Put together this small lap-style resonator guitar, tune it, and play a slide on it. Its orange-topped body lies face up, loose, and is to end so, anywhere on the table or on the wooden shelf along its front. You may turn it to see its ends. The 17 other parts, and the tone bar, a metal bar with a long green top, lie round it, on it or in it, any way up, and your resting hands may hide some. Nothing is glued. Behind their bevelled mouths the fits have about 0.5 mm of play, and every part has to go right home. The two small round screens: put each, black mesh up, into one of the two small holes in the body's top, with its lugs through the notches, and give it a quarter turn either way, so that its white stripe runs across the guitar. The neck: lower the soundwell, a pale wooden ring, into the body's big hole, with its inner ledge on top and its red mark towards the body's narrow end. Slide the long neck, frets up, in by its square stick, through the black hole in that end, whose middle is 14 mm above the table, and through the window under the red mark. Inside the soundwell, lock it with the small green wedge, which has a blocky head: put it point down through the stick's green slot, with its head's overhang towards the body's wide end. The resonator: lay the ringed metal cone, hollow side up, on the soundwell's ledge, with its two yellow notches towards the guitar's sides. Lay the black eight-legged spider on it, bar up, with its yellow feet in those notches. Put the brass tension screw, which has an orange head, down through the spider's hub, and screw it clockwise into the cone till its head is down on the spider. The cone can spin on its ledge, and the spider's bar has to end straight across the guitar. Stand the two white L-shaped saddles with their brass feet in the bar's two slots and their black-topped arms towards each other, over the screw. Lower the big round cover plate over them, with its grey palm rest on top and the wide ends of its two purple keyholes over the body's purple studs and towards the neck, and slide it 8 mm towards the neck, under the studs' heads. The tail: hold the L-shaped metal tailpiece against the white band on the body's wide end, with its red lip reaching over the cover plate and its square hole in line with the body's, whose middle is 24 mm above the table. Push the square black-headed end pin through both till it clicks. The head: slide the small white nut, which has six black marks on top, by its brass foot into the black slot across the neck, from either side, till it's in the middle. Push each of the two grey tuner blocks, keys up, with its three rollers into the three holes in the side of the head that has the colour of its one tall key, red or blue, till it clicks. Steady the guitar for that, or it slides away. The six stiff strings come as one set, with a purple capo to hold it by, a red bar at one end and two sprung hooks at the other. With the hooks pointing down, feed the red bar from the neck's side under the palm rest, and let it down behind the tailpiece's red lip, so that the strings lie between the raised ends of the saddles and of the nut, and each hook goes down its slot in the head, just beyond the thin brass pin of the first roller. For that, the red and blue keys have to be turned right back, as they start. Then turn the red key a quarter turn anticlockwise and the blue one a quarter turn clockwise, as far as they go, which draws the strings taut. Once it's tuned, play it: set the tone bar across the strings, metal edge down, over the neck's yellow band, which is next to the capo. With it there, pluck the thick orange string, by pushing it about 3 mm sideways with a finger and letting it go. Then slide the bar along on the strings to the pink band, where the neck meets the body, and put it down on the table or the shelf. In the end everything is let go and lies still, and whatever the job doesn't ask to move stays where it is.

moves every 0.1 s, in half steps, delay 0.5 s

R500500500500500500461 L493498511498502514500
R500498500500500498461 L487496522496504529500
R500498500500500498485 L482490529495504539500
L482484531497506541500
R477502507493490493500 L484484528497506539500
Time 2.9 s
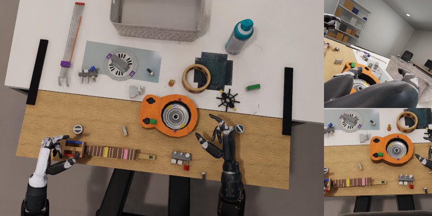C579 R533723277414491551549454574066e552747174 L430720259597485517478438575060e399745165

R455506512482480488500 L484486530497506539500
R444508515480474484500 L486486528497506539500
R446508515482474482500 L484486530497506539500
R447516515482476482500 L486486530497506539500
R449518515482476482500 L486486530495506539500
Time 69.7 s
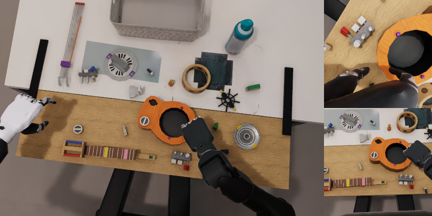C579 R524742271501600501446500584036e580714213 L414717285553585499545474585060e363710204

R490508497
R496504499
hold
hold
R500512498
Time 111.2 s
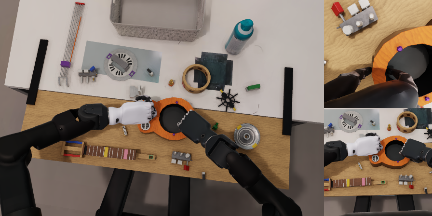C579 R523751277500600500421500561023e583709214 L487744297518587546593500464030e402691255

L502520500
L502520498
L500518498
L497518496
L497518496
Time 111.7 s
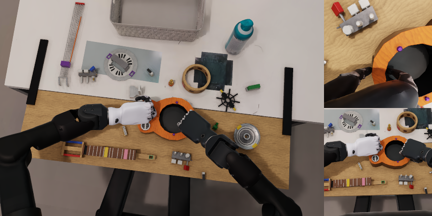C579 R523751277500600500421500561023e583709214 L487744297519587545593499464030e402692255

L497518496
L497518496
L497518496
L497518496
L496514499499508504490
L494510501499518504490
L494512499499506504490
L498508498501486504490
L503504496500480502490
L505502495500480500490
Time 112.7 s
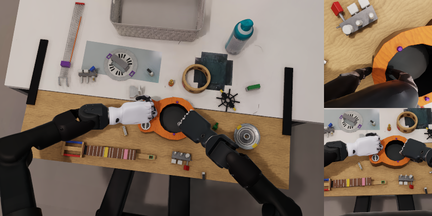C579 R523751277500600500421500562023e583709214 L488744297520587545593498463030e403692255

L504504499500496498490
L504504503498510498490
L499502506498518498490
L497502508500518500490
L495502507502502502490
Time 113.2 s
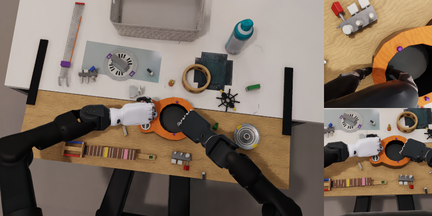C579 R523751277500600500421500561023e583709214 L487746297515588546594502466030e403692255

L495504505502488502490
L498506500500488502490
L501512496
L502510498
L500508500
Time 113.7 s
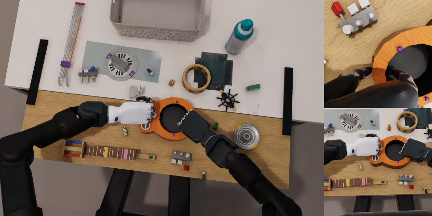C579 R523751277500600500421500561023e583709214 L487746296520588543591499459030e404692255

L498508500
L498508500
L498508500
L498508500
L498508500
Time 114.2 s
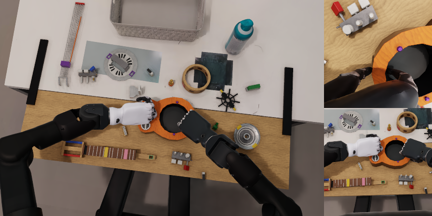C579 R523751277500600500421500561023e583709214 L487746296518588545593500463030e403692255

L498508500
L500502502502498500490
L505496505504498497490
L503490506
L503486506
L503484504
L503484504
L503484504
L503486506
L503486506
L503486506
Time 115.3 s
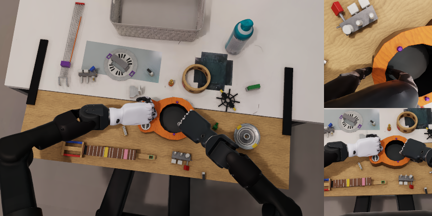C579 R523751277500600500421500561023e583709214 L487746296517588545593501463030e403692255

L503486506
L503486506
L503486506
L503488506
L503490506
L503492506
L503492506
L504492503
L504494501
L502496502
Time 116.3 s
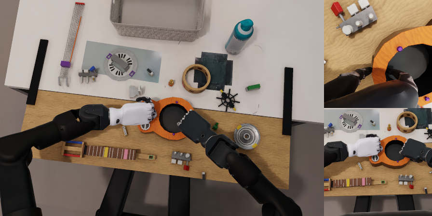C579 R523751277500600500421500561023e583709214 L487745296516588545593501463030e403692255

L502496502
hold
L502500502
L502504502
L502508500
L500510500
L500510500
L498508498
L498508498
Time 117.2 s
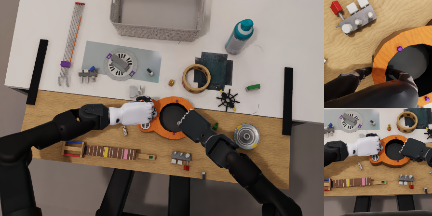C579 R523750278500600501421499561023e583709215 L487745297517587545593501464030e403692255

L498508498
L498508498
L498508498
L498506498
L498504500
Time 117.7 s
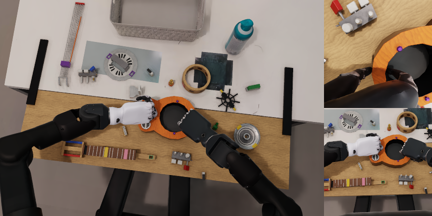C579 R523750278500600501421500562023e583709214 L488745297518587546593500464030e403692255

L498504500
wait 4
R500502502 L497508496498502500490
R502504502 L497512492496502503490
R504506501500500498490 L497516490
R504508503e507478509 L496518488
R504506503e507478509 L498518488
R504504503 L496516488
R504504501 L497514490
R502504502 L497514490
